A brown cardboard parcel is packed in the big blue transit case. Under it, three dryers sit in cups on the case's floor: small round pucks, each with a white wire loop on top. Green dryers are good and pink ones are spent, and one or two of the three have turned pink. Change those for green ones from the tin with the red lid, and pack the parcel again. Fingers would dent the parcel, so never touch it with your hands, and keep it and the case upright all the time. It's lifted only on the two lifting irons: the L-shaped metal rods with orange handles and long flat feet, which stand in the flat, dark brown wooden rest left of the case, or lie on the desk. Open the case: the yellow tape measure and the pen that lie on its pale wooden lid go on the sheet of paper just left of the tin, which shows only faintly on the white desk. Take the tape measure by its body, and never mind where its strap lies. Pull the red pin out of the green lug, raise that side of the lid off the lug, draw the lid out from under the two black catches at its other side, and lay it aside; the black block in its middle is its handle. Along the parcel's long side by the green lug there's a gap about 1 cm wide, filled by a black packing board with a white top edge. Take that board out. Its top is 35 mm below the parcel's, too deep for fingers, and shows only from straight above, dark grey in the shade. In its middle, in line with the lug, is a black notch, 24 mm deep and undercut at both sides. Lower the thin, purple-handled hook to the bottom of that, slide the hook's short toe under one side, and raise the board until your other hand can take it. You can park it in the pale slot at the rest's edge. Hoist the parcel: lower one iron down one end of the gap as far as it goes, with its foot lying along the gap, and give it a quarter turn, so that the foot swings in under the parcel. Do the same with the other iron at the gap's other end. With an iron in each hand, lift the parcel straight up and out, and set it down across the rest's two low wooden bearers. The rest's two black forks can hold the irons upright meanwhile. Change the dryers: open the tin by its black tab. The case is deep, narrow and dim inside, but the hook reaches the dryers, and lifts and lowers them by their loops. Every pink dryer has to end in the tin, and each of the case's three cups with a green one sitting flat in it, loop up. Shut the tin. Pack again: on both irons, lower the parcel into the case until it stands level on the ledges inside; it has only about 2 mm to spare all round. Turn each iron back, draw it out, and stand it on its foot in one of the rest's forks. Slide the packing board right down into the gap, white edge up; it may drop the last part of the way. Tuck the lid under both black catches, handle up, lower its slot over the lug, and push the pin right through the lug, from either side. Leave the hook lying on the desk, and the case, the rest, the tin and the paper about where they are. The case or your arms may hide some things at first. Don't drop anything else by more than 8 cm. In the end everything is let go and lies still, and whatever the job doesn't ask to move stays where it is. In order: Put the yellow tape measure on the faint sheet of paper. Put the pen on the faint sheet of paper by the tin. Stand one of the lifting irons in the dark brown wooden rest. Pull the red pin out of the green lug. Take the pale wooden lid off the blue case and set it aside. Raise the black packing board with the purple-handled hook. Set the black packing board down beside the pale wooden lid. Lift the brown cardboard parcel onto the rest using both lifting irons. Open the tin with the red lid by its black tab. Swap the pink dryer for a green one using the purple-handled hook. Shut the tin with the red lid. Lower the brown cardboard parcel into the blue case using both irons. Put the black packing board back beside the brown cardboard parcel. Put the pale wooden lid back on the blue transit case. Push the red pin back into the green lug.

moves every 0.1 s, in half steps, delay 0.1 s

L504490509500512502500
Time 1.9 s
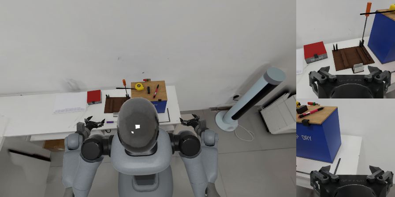C560 R573780379473560575595505531102e576736235 L409777375521559578597496477102e408728229

L506478520499522504500
L501468529499530506500
L505466532497536505500e371454558
L502464533498538508500e367438567
L503468530496538509500
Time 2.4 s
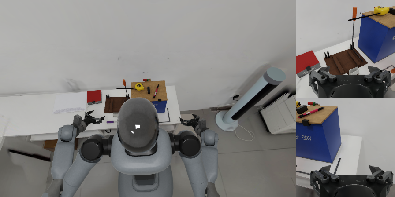C560 R573780379473560575595505531102e576736235 L413769382540561568587499450102e387722240

L507466532496536509500
L508460537498534508500
L512460538498534508495e416434595
L515458541496536509495e420424604
L523458540495536513493
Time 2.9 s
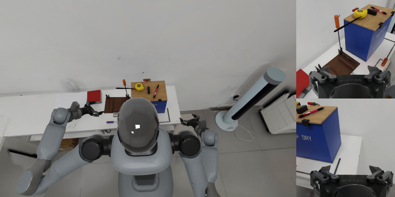C560 R573780379473560575595505531102e576736235 L417759390556567549565502424099e364708264

L526454547497534514500
L545448554495530511494
L555442562495528511495
L555458554498520508493
L549472546499510504495
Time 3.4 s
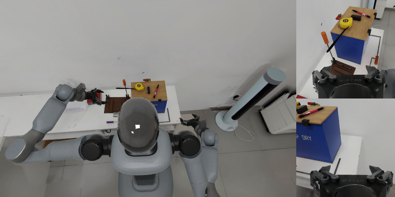C560 R573780379473560575595505531102e576736235 L430745403560573532542505409090e353691293

L548480540500506502500
L530486528
L533496526500502502500
L548500534498502501500
L559500537498506501500
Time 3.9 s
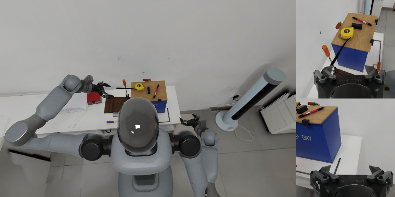C560 R573780379473560575595505531102e576736235 L442742412560574529538505408088e354680309

L535502525
L535506525499502504500
L551510528497504503500
L564512532497506503500
L538510523
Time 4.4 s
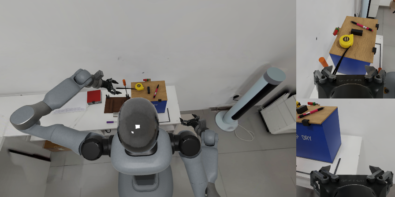C560 R573780379473560575595505531102e576736235 L455744419560576525535504406088e359671326

L538512521497502503500e529462552
L551516526495504505500e541454569
L561520529496506507500
L534516522
L535516518497502503500
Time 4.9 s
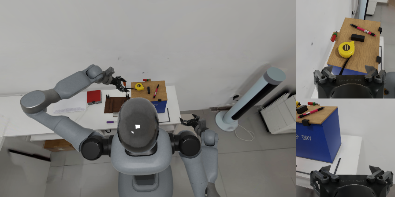C560 R573780379473560575595505531102e576736235 L467747424558579521531502405088e368664341

L542516522497504505500e545468554
L547516519497504505500e551464553
L530514521499502504500
L523514516
L512508509
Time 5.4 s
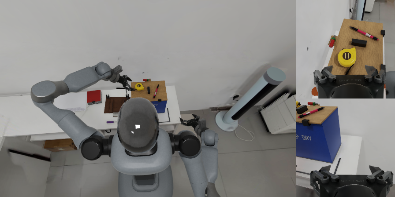C560 R573780379473560575595505531102e576736235 L477751428556581518529501404088e377659351

L513504507500502502500e525476516
L514504510e532470520
L512506509
L506508508498500501500
L509506506
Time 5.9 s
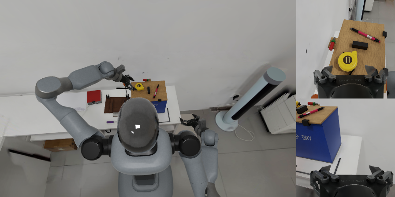C560 R573780379473560575595505531102e576736235 L480752429556582516528500404088e382655355

L509504506
L509504504500500502500e522480511
L511504505e526476512
L503504505
L497502503
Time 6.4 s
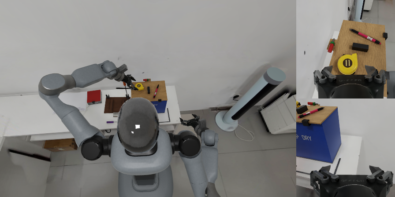C560 R573780379473560575595505531102e576736235 L482753430555582515528500404088e386653358

hold
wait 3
L505514503
L511528505500496500500
L510524500
L511518498
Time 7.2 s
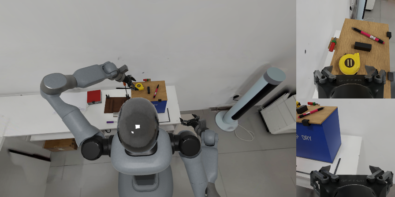C560 R573780379473560575595505531102e576736235 L483757431554582517530500404088e387654359

L512516501e518494512
L510518502e520492513
L503514503
L503512503
L506512501
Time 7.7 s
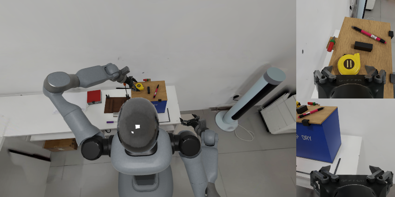C560 R573780379473560575595505531102e576736235 L485760432555582517529500404088e390654361

L506512501
L506512501
L506510501
L504506501
L502502500500498500460
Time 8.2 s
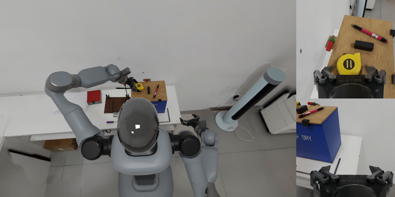C560 R573780379473560575595505531102e576736235 L486763432554582517529500404088e391654363

L502500500500498500460
L502500499500500500460e506494501
L502500499500500500460e506494501
L502500499500500500460
L500500498500500500460
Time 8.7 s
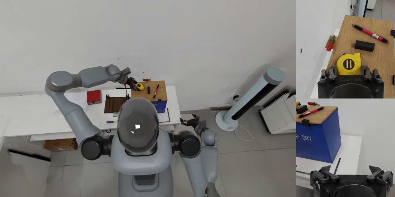C560 R573780379473560575595505531102e576736235 L486763432554582517531500405062e391653362

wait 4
L496478499
L492456500
L458438504500488500490
L423434504500476500490
L404434504500472498490
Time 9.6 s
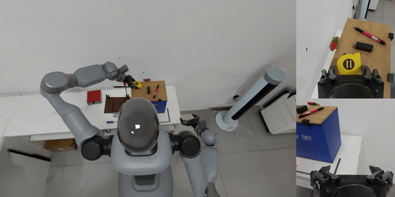C560 R573780379473560575595505531102e576736235 L477752433552583521539500408062e386649355

L408436499500474498490
L410436499500474500490e465464424
L409434501500474500490e475458424
L404434504502474500490
L403436502502474500490
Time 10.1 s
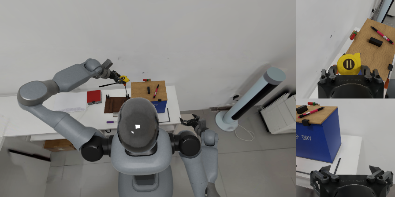C560 R573780379473560575595505531102e576736235 L452736433546583533560499420062e375642336

L428450501500480500490e489476444
L450462503500486498490e507464463
L473482502500494500490
L491492502
hold
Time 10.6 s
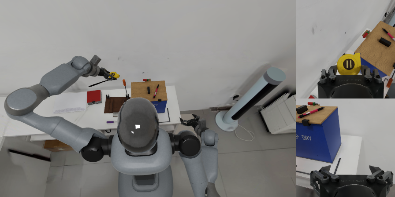C560 R573780379473560575595505531102e576736235 L441728433542583538568499427062e373639327

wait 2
L496506507500496498490e501502504
L482526523496488493490e500510516
L457560543489478485490e498524534
L426594563486466480490e499538549
L390626575486454480490e497550557
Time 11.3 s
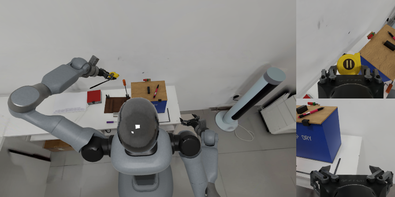C560 R573780379473560575595505531102e576736235 L435738441545580539577487438062e373644332

L353656574485444484490e496564561
L315682563486436489490e496576561
L278696542489432495490e495584556
L244702514488432505490e495592548
L227692483492434515490e497596540
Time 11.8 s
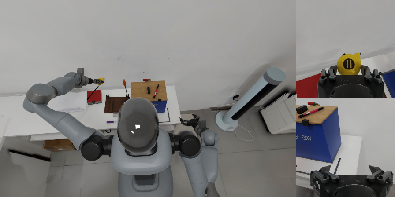C560 R573780379473560575595505531102e576736235 L388784454528581551596474490062e372662346

L222668457494440523490e497592530
L234640433496448528490e495588519
L260602427499456529490e496578509
L299570428500466527490e497564503
L351542442499476522490e498548501
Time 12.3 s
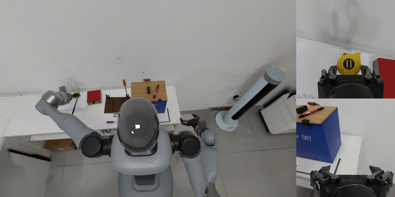C560 R573780379473560575595505531102e576736235 L327817439486584553594494534062e371681352

L411520467499488514490e498528500
L463504489501496506490e498512500
L488498497
L496500499
L497500497
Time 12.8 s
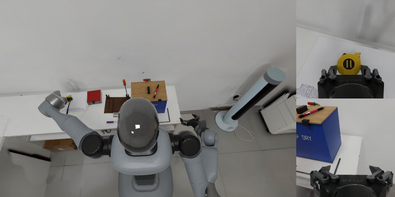C560 R573780379473560575595505531102e576736235 L316819435478582552592500539062e371687352

L497500497
L497500497
L497502497
L497502497
L497500497
hold
hold
L497500497
L497500497
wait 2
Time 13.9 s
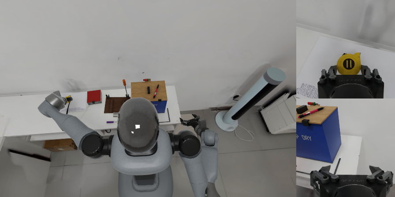C560 R573780379473560575595505531102e576736235 L315819435478582552592500539062e371687352

L500510500
L500518500
L504520501
L504508507e492514490
L504508507e491514486
L499508504
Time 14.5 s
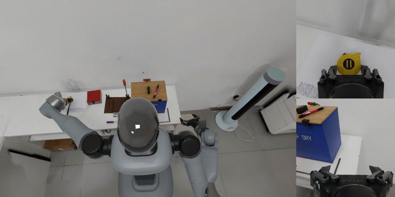C560 R573780379473560575595505531102e576736235 L315823434478582552592500539062e371690351

L501512502
L501510504
L505510505
L505508505
L505504505
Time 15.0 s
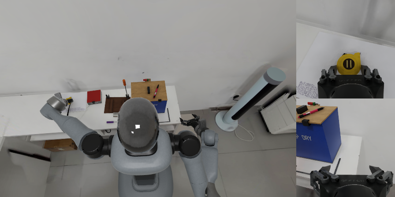C560 R573780379473560575595505531102e576736235 L315826434477583552592501540062e371693351

L504500507
L506498508
L506500508
L507500506
L507500506
L505500505
L505500505
L505500505
L505500505
L505500505
L505500503
